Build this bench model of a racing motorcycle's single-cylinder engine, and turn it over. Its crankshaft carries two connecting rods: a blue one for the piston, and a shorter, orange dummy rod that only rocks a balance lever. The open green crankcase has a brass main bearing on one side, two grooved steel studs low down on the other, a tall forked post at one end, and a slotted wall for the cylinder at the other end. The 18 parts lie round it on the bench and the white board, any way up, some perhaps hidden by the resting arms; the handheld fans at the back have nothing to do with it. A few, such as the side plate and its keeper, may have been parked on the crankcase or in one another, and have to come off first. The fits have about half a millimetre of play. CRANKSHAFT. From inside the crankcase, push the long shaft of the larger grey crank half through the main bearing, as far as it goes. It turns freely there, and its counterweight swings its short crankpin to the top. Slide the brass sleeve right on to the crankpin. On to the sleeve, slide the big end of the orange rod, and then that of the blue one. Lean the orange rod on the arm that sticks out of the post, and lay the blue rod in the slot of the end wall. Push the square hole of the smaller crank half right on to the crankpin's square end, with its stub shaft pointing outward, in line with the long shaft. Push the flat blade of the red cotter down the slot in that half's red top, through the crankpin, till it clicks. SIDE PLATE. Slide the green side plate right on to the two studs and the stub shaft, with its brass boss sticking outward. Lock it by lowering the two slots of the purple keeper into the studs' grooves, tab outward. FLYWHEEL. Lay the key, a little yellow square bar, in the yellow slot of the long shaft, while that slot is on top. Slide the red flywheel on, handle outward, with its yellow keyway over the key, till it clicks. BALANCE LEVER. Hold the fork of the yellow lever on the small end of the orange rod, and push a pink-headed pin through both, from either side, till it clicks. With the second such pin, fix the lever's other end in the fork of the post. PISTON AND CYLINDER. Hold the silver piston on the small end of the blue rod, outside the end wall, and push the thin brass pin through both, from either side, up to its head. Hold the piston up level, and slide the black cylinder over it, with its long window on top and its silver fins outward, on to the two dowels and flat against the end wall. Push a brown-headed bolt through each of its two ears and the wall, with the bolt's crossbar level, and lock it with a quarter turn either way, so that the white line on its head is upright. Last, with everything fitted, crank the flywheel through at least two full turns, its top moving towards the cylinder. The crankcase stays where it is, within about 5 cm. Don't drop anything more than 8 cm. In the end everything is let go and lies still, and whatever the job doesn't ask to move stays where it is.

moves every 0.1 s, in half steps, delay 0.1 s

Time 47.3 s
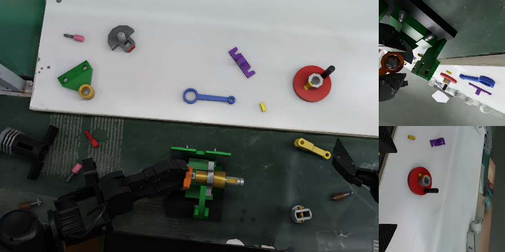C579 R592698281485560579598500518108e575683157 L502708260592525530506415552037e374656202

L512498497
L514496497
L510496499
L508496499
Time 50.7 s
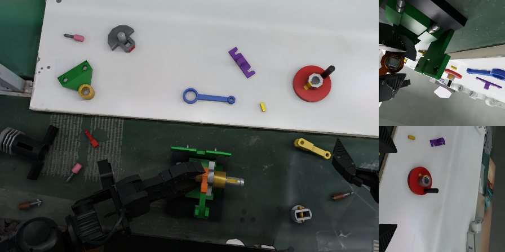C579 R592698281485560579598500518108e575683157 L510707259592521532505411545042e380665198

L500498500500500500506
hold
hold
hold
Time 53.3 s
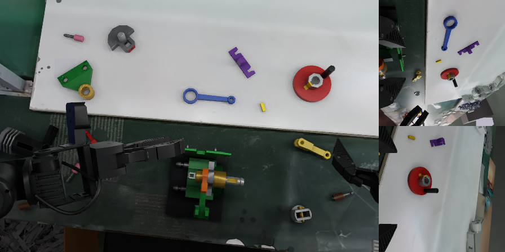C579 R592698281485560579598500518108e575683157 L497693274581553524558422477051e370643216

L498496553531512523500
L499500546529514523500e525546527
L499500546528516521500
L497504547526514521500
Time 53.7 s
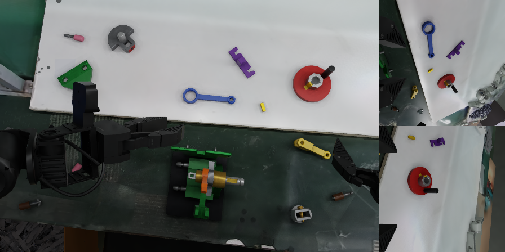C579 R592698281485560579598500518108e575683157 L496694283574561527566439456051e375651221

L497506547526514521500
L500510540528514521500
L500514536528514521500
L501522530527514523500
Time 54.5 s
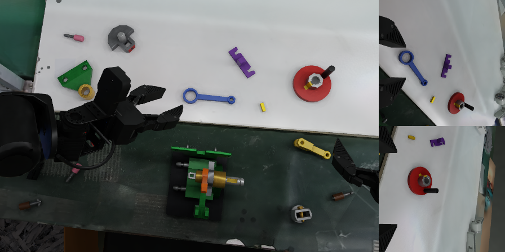C579 R592698281485560579598500518108e575683157 L494703299559570541567486427051e383659232

L510518503507506507500
L511520507507504505500
L513520507504504504500
L511518505502504502500
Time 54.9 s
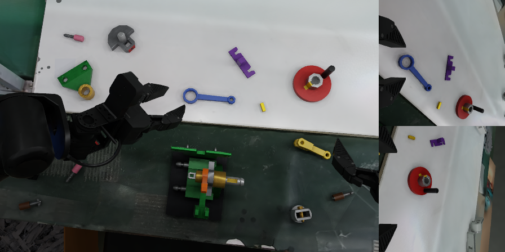C579 R592698281485560579598500518108e575683157 L495707300556571543564495424051e385661233

L509514505502502502500
L506512503502502502500
L506510503502502502500
L506510503502502504500
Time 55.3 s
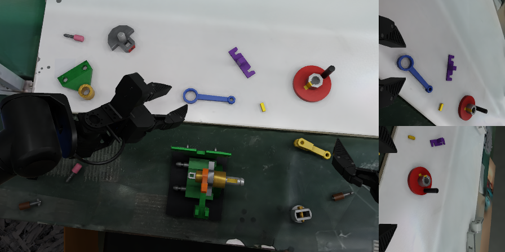C579 R592698281485560579598500518108e575683157 L496709302556571544563498423051e387663234

L506512501
L504508504502502502500
L504506502
L504500500e506510495
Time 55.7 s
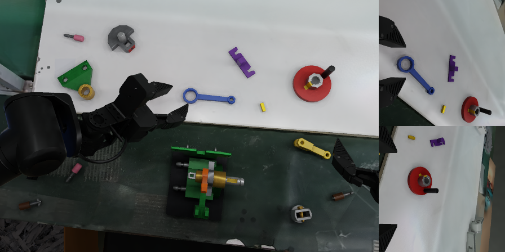C579 R592698281485560579598500518108e575683157 L497711302555571544562501422051e388664235

hold
hold
L504500496
L504500498
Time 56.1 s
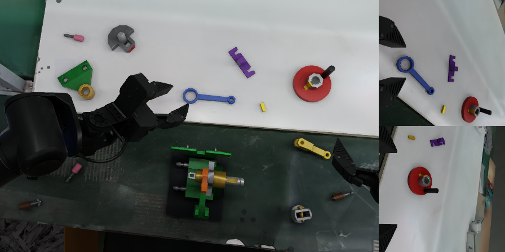C579 R592698281485560579598500518108e575683157 L497711302555571544562501422051e389665234

hold
hold
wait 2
L513518509
L524534516500502498500
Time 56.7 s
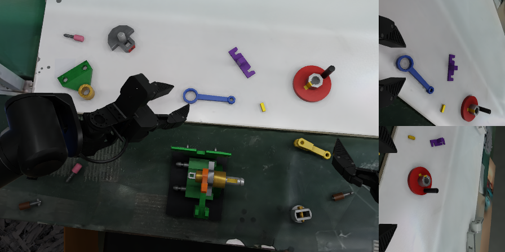C579 R592698281485560579598500518108e575683157 L498712303555571544562501422051e389665235

L528538513
L515524510
L515516508
L513514513
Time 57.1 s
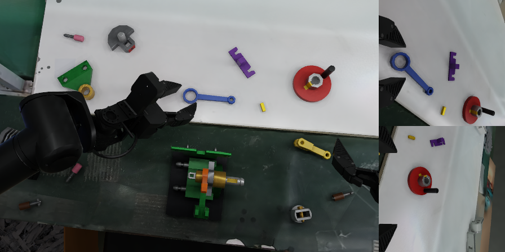C579 R592698281485560579598500518108e575683157 L502718305556570544561500421051e393669236

L513516511
L509514509
L509510507
L509508505
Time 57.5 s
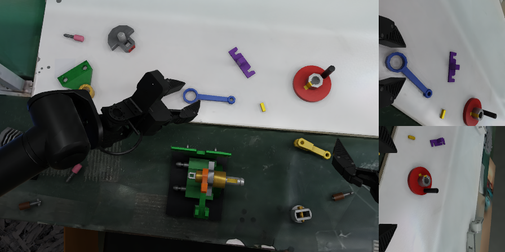C579 R592698281485560579598500518108e575683157 L504720307556571544561500421051e396670237

L507508507
L507508505
L507508505
L505506506
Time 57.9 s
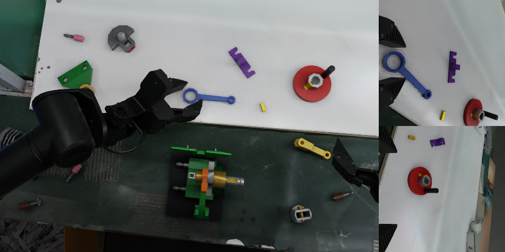C579 R592698281485560579598500518108e575683157 L506722308556571544561500421051e397671237

L502502504500500500460
L502500502502500500460
L500500502502500500460
L500500500500500500463
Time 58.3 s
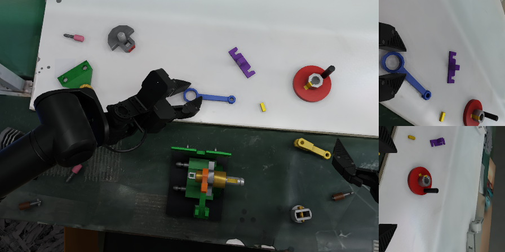C579 R592698281485560579598500518108e575683157 L506722308556570544561500421038e398672238

L500500500500500500463
L500500500500500500463
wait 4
L498480500
L498460500
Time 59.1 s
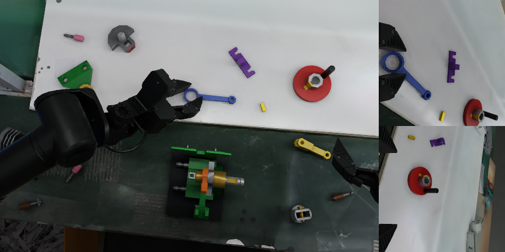C579 R592698281485560579598500518108e575683157 L506722308556570543561500421038e397671238

L480454502495492492490
L462464500488488485490
L442484500482482482490
L435492497478480478490
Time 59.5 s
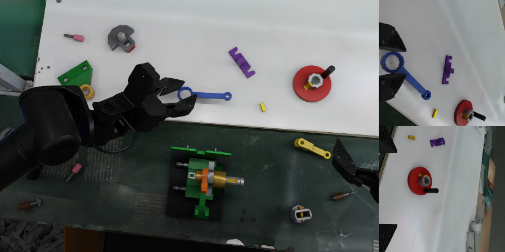C579 R592698281485560579598500518108e575683157 L501715307559569542565490425038e393669235

L437498491476480479490
L438500489478480478490e462486446
L448498482478480478490e466488443
L455498477476480479490
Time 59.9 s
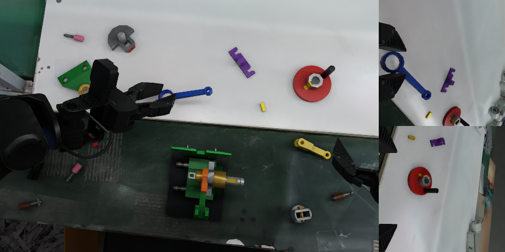C579 R592698281485560579598500518108e575683157 L490714305564566539571468438038e384665225

L463496472478480478490
L466496467477480476490
L472498461475480477490
L474498461476480479490
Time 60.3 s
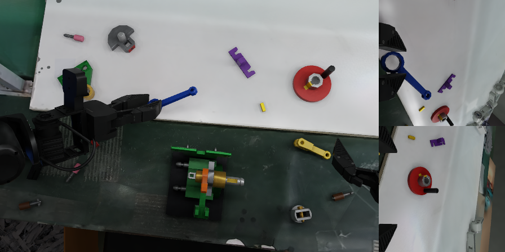C579 R592698281485560579598500518108e575683157 L483712300569561538572446456037e378660215

L479498456478482478490
L481498454478482478490
L485498451476482479490
L487496451476480479490
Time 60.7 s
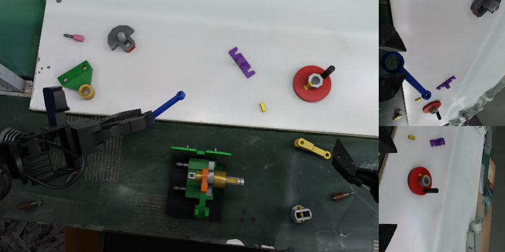C579 R592698281485560579598500518108e575683157 L479711291573556539567430476037e373654206

L489496451475480477490e497494436
L491496451475482477490e504502429
L493494452475480477490
L499492454477480476490
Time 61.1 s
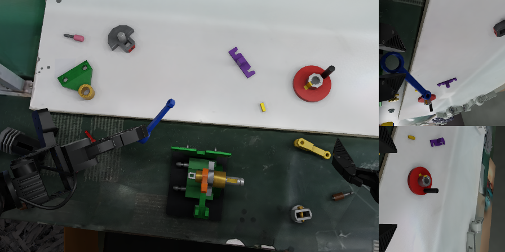C579 R592698281485560579598500518108e575683157 L477710282577550540556417498037e373652195

L503494455477480476490
L507494457478480478490
L514494458478480478490
L520494458475482477490
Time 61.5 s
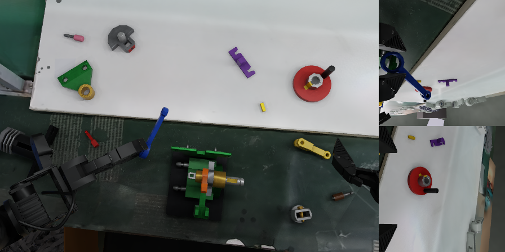C579 R592698281485560579598500518108e575683157 L478709274578544543541410518037e376653182

L530496461475482477490
L538496462475480477490
L548494463475480477490
L549496467478482478490
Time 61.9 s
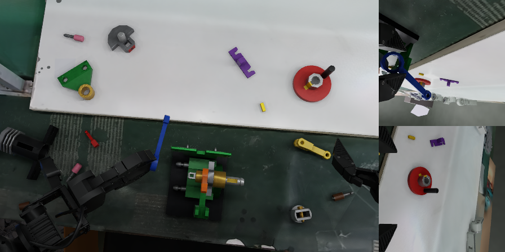C579 R592698281485560579598500518108e575683157 L484708266579539547522410538037e381655172

L538496478486488483490
L533496486493494491490
L529496491495496494490
L527494491495496494490
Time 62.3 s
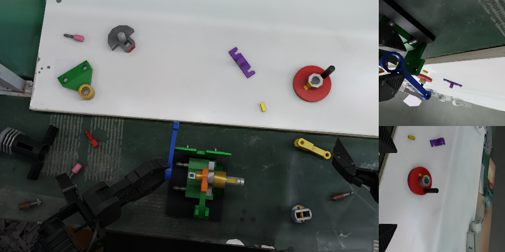C579 R592698281485560579598500518108e575683157 L491708262579537550511413547037e387659165

L521496494495496494490
L518496496496498496490
L516498496498498496490
L514496498e517510488
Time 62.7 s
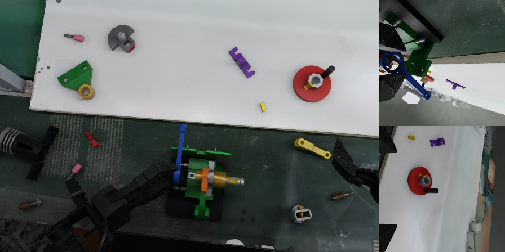C579 R592698281485560579598500518108e575683157 L495708261579536550507414550037e390662163

L512498497498498496490
L510500497
L512500497498498498490
L508500499
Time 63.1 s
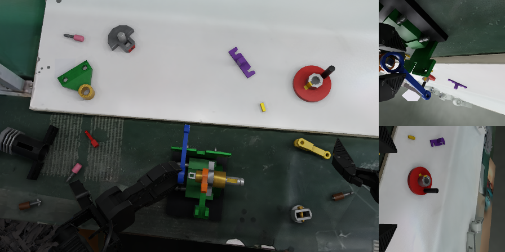C579 R592698281485560579598500518108e575683157 L497707260579535551505414551037e393663162

hold
hold
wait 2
L500500500498498500490
L500500502496498502490
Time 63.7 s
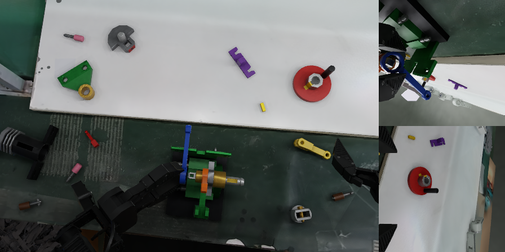C579 R592698281485560579598500518108e575683157 L498707260579535551504415552037e394664161

L506498499
L510498499
L512500499
L506500499
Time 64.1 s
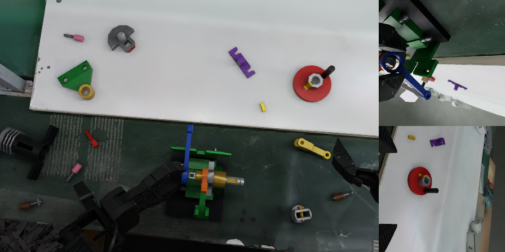C579 R592698281485560579598500518108e575683157 L499707260578536551505415553037e395665161

L506502499
L508502499
L512502499
L508502499
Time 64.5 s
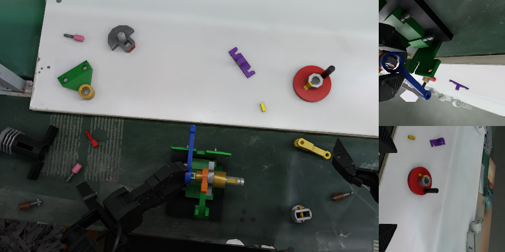C579 R592698281485560579598500518108e575683157 L501707260578536551505415553037e397666160

L508502499
L508504499
L510502499
L508504499
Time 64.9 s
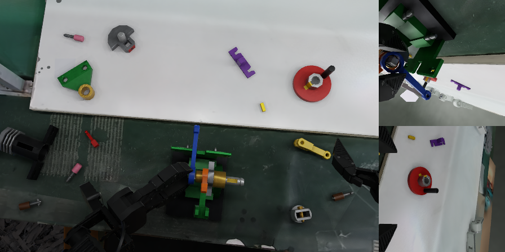C579 R592698281485560579598500518108e575683157 L503707260578536551505415553037e398667160

L508502499
L508502497
L510502497
L512502499
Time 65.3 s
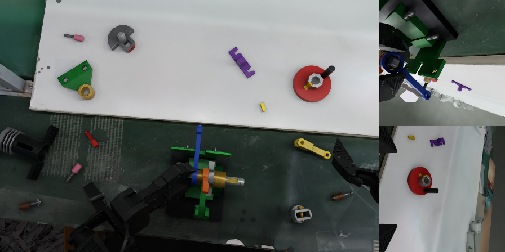C579 R592698281485560579598500518108e575683157 L504707259578536551505415553037e400668160

L512502499
L508500499
hold
hold
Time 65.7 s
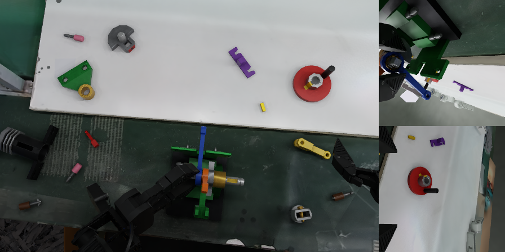C579 R592698281485560579598500518108e575683157 L506707259578536551505415553037e401669159

hold
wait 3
L500500500
L498500500498502498490
L498502500486502502490
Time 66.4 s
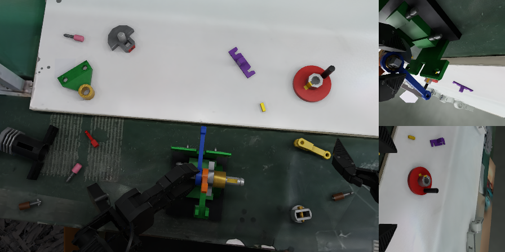C579 R592698281485560579598500518108e575683157 L506707259578537551505416554037e401669160

L498502500476502505490
L500500500472500503490
L500500500472500503490
L500500500472500503490
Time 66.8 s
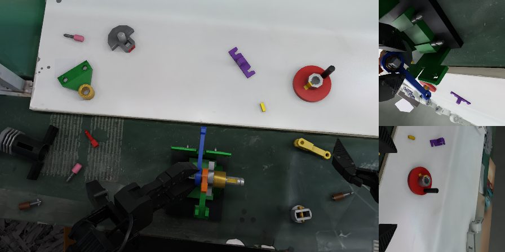C579 R592698281485560579598500518108e575683157 L506707259577546543507426567037e403672161

L500500500472500503490
L500500500472500503490
L502500500472500501490
L502500500472500501490e546536517
